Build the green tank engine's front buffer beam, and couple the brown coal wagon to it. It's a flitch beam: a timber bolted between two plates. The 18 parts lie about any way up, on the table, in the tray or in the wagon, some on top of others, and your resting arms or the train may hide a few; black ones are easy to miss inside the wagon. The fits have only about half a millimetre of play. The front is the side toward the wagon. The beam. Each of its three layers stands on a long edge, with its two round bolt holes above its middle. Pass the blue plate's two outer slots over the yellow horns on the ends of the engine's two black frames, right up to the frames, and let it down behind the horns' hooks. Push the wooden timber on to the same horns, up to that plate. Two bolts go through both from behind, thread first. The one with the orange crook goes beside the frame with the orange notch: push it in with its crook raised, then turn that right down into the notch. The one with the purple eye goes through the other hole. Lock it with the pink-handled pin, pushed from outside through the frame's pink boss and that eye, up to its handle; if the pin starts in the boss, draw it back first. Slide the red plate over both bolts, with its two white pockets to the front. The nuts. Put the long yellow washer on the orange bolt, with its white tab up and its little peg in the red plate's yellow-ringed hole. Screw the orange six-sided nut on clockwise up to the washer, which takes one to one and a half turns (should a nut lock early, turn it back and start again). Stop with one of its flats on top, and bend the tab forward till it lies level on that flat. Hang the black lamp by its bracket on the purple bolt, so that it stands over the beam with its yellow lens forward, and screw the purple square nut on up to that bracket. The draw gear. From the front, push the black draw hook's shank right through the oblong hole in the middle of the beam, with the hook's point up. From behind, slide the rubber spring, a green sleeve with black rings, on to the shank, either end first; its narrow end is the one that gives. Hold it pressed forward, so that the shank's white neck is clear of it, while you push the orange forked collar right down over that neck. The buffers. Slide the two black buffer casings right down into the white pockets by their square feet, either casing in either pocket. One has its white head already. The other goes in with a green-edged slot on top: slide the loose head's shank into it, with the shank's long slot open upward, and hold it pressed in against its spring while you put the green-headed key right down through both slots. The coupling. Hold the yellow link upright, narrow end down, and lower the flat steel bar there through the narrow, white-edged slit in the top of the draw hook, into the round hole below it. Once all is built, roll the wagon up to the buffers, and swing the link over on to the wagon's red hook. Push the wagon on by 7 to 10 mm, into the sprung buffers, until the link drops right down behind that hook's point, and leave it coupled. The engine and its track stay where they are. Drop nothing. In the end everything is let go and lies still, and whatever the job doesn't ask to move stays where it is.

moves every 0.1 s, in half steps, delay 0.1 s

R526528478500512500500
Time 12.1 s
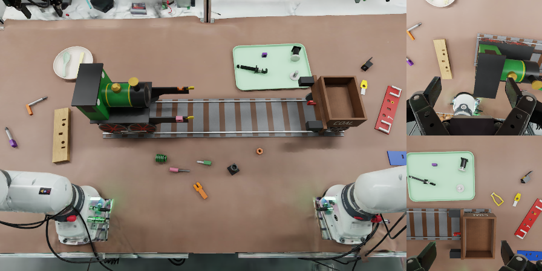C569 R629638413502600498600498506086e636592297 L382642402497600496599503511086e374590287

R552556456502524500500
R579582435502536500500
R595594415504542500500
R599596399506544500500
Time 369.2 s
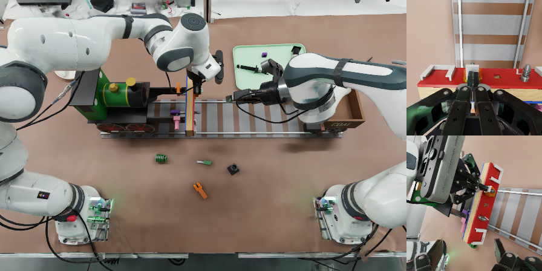C569 R523691358420559513560574531071e634590274 L493719385500600501501501400000e397610326

L504530502
L504532502
L504534502
L504536502
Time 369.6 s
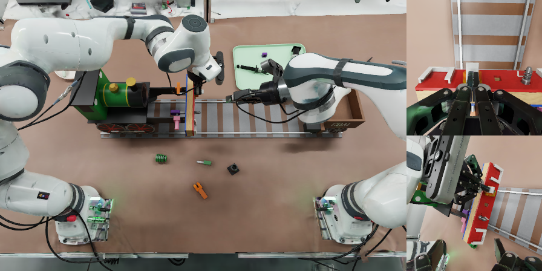C569 R523691358420559513560574531071e634590274 L494720385499600501501501400000e397611327

L504536502
L500500500500500500500
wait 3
L500476500
L500448500
L486420500500494500500
L472400494498490502500
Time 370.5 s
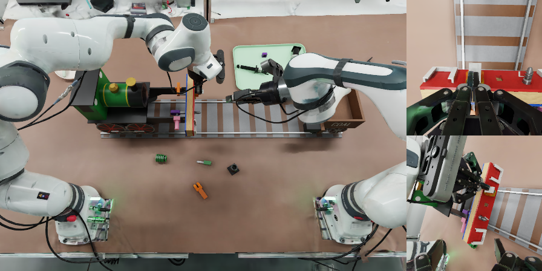C569 R523691358420559513560574531071e634590274 L494718386500600502502502400000e397610326

L432396489496474502500
L396402489496458500500
L366412489496448500500
L346424485496442502500
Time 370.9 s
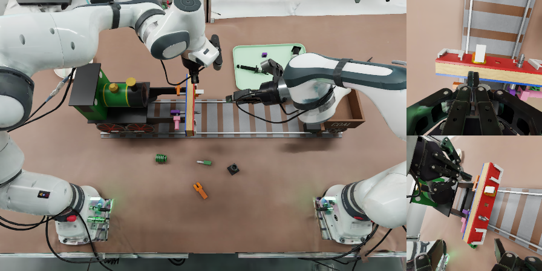C569 R523691358420559513560574531071e634590274 L488703388500600502515502401000e394604318

R518510542498504494489 L338432479496440502540
R535518584496508486489 L340434475498440502540
R553526620492514482489 L344434475498438502540
R559532641488518482500 L344434477500438504540
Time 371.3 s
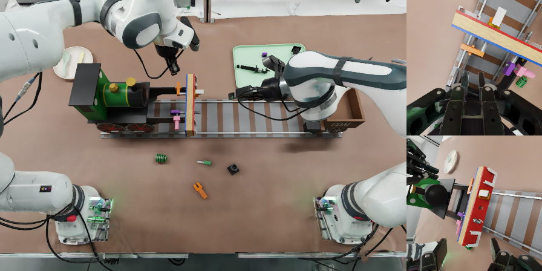C569 R525691361422561514563572530061e634590274 L471693389501600501540501408014e388596306

R565542645486520482500 L346432479498438502540
R567548643484520484500 L350434481498438502531
R571552635484520484500 L354434481498438500519
R575552629484520484500 L358436483498438498507
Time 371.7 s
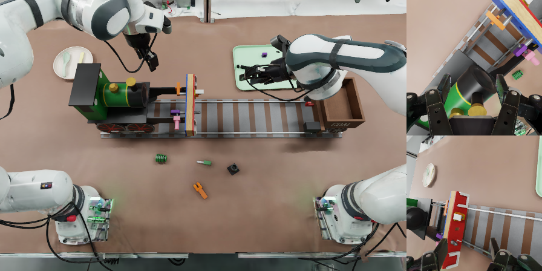C569 R538694383432571519574565518059e630590283 L447680389499600501568502427066e385591288

R581550623486520484500 L360436481498438498500
R585548617486520484500 L362436481498438498500
R591548611486520484500 L366436481498438496500
R597550607486520484500 L368436481498440496500
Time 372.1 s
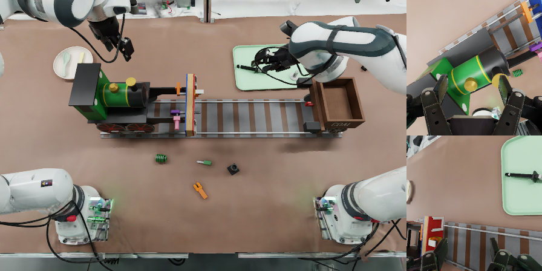C569 R552700401442578523581558506059e628591293 L426669390497600501588503452070e385591277

R601550601486520486500 L370438481498440494500
R605552597486520486500 L374436483498440494500
R609554591486520486500 L378434485496440494500
R613554587486522484500 L380430487496440494500
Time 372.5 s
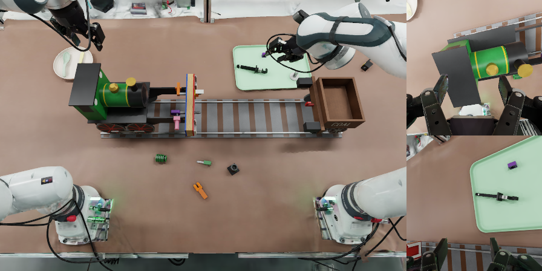C569 R569705417453584526586551493059e628593302 L405659390497600501598503481070e385591271

R617556579486522484500 L420448489496458494500
R619556575486522484500 L458470492498476494500
R623556569486520486500 L492490492498490494500
R625556567486520486500 L508500490496496496500
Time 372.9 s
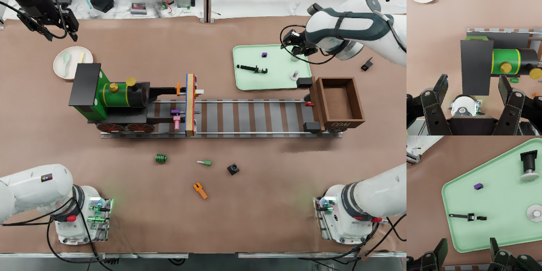C569 R588710429464589528588542479059e629596309 L392651390498600501600502501070e385591270

R629558561486520486500 L508502490496498496500
R633558557486522484500 L508502490496498496500
R636558551486522484500 L508502490
R636558547488522484500 L508502490
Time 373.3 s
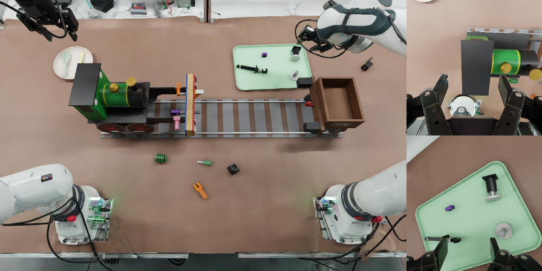C569 R609716438475593528588534467059e631599317 L392651390498600501600502503070e385591270

R638558541488522484500 L508502490
R640558535488520484500 L508502490
R642560529488520484500 L508502490
R644558525488522484500 L508500492
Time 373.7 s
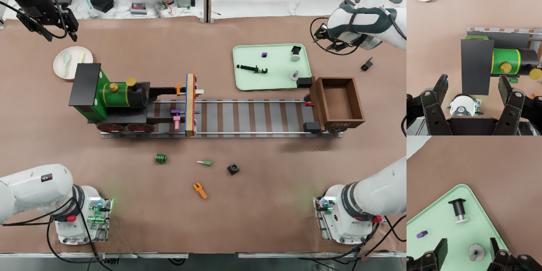C569 R630721444486595528585526454059e632603323 L392651389498600500600502503070e385591270

R646558521488522482500 L506500496
R646558517488522482500
R646558511490520482500
R648558505490520482500
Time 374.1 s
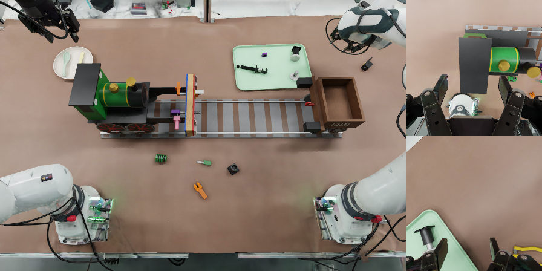C569 R653727447497596526580518443059e634607329 L393651388499600499600501503070e385591270

R650558501490520482500
R652556499492522482500
R652554495492522482500
R654554491492522480500
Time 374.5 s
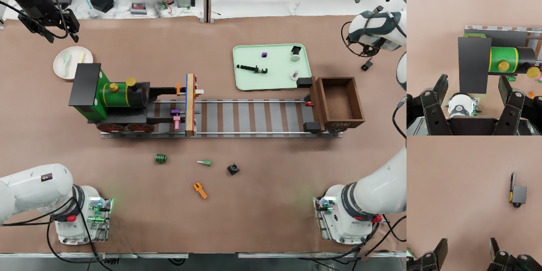C569 R675733446508597523574510433059e637611335 L393651388499600499600501503070e385591270

R646558491494518480500
R636562493494516482500
R600574501494510486500
R566582511496506490500
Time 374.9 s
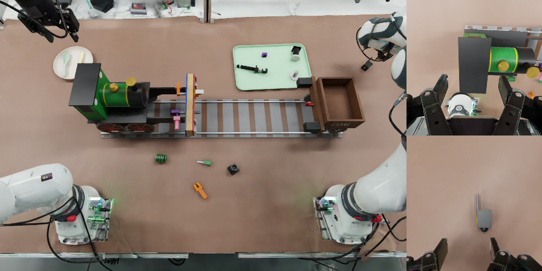C569 R695739444517596520567504425059e639617340 L393651389499600499600501503070e385591270

R536564514496502494500
R516546514
R504526512
R502512508
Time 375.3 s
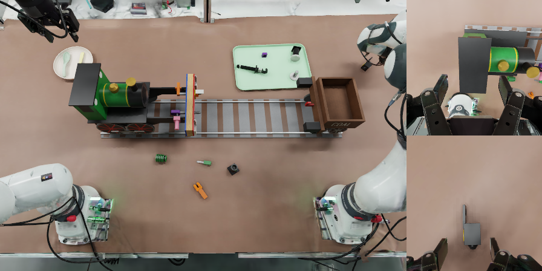C569 R701747445521596518565500424059e641623345 L393651388499600499600501503070e385591270

R502508504
R502510500
R502512498
R502512498
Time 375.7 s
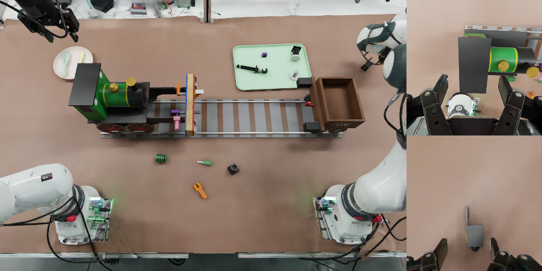C569 R701747446521596519565500424059e641624345 L393651388499600499600501503070e385591270

R502512498
R502512498
R502512498
R502512498
R502512498
R502512498
R502508500
R502504500
hold
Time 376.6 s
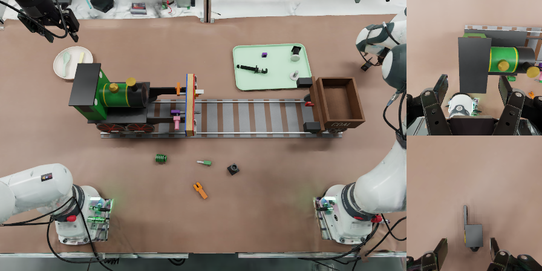C569 R701749445521596518564500423059e641624346 L393651388499600499600501503070e385591270

hold
hold
hold
hold
hold
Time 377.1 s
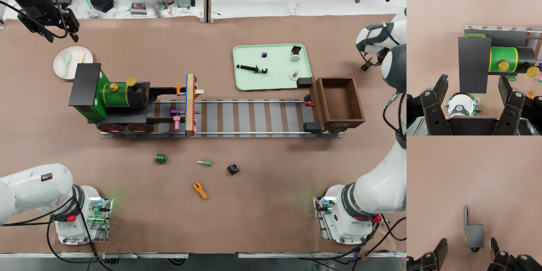C569 R701749446521596518564501423059e641625346 L393651388499600499600501503070e385591270

hold
hold
hold
hold
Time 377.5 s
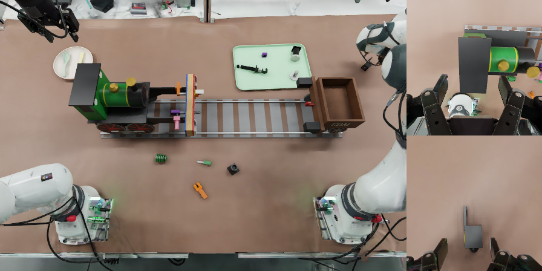C569 R702749445521596518565500424059e641625346 L393651388499600499600501503070e385591270

hold
R502516500
R504528500
R506538500
R508538502
R508530504
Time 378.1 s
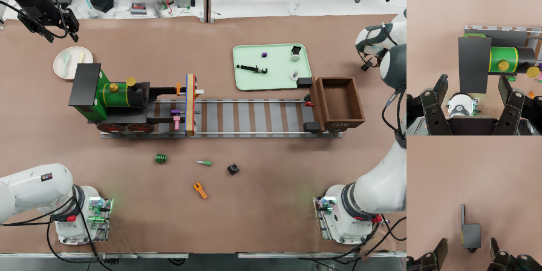C569 R702752444520597516565499424059e641626347 L393651388499600499600501503070e385591270

R508522508
R508518510
R508518512
R508518512
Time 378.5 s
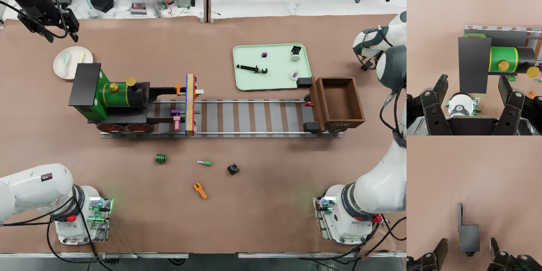C569 R702756444521597516565498424059e641629349 L393651388499600499600501503070e385591270

R508520512
R508518510
R506514510
R504508510
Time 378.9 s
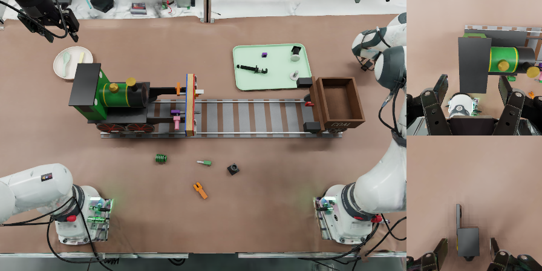C569 R703758444521596516565498424059e641630350 L393651388499600499600501503070e385591270

R502504510
R502502510
R502502508
R502502506
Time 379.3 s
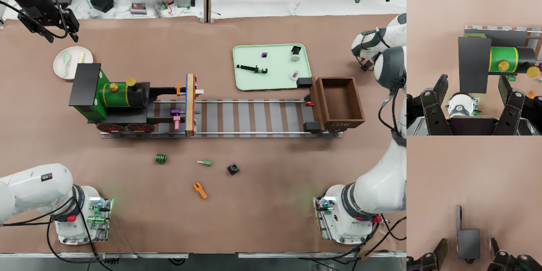C569 R703759445521596516565498424059e641631350 L393651388499600499600501503070e385591270

R502500504
R500500504
R500500504
hold
hold
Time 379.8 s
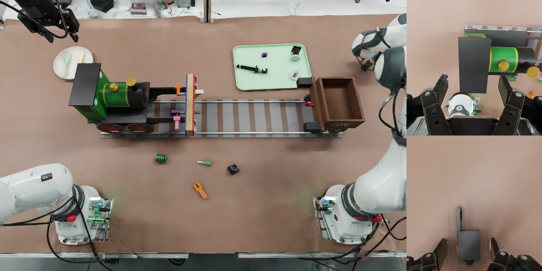C569 R704759445521596517565499424059e642631350 L393651388499600499600501503070e385591270

hold
hold
hold
hold
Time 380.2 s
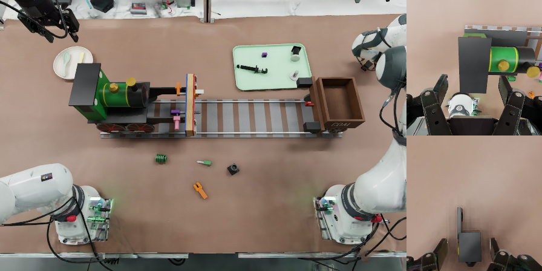C569 R704759446521596518565500424059e642631350 L393651388499600499600501503070e385591270

hold
hold
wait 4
R500498498498498500460
R500498498498498500460
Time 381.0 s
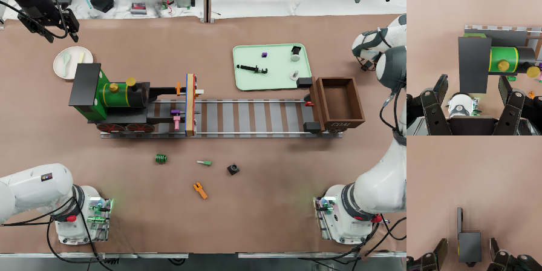C569 R704759446521596518565500424059e642631350 L393651388499600499600501503070e385591270

R498498498498500500460
R498498498498500500460
R498498498498500500469
R500498498498500500469
